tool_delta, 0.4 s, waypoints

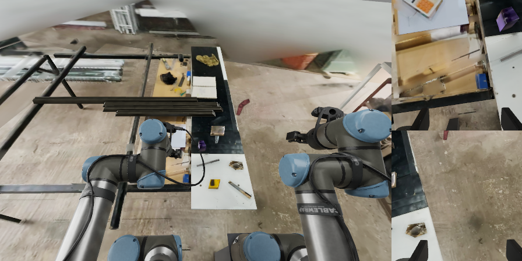R 433 549 383, 15 87 46, 95 -1 -30, 88. L -116 681 394, 2 95 30, 99 2 -12, 81. Camera 1027, 2 78 62, 100 -2 0

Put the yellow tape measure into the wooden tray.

R501500500 L475627588497479511499
